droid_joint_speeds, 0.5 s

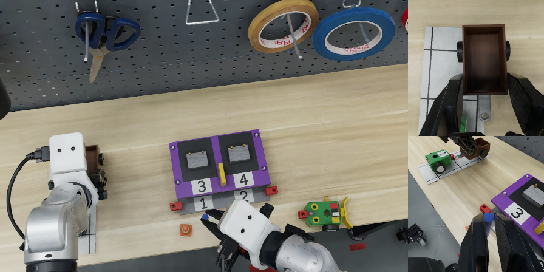R joints -11 -13 30 -14 -3 27 20, 224 36 107, 51 72 -47, 81 -58 -1, 9. L joints -35 28 1 15 -30 57 6, 325 232 50, 54 3 -84, 4 -100 0, 40. Camera 107 55 787, 35 -3 -94, -10 -100 0

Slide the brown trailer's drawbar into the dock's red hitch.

[0.00, 0.00, 0.00, 0.00, 0.00, 0.00, 0.00, 1.00, 0.49, -0.58, 0.11, -0.81, -0.05, 0.20, 0.70, 0.65]
